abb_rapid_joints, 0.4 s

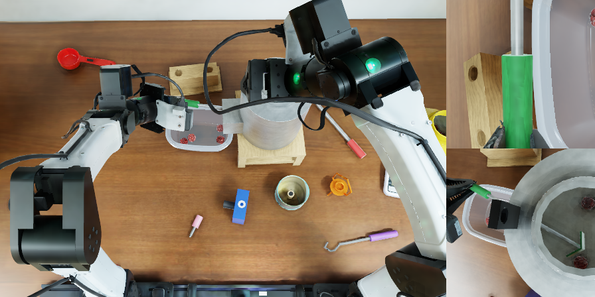R joints 26 99 113 -73 -9 22, 360 -44 324, 39 37 -85, 19 -93 -32, 95. L joints -1 103 60 -7 34 97, 436 151 114, 51 -57 -64, -74 7 -66, 15. Camera 30 33 898, 35 1 -94, 1 -100 -1
T_ROB_R: MoveAbsJ [26.1,98.7,113.0,-73.2,-9.1,21.7], vmax, fine, tool0;
T_ROB_R: g_MoveTo 94.7;
T_ROB_L: MoveAbsJ [-0.8,103.3,60.1,-7.4,34.2,97.0], vmax, fine, tool0;
T_ROB_L: g_MoveTo 14.5;

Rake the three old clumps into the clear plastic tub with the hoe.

T_ROB_L: MoveAbsJ [-3.3,103.6,60.1,-6.0,34.0,94.5], vmax, fine, tool0;
T_ROB_L: g_MoveTo 0.0;
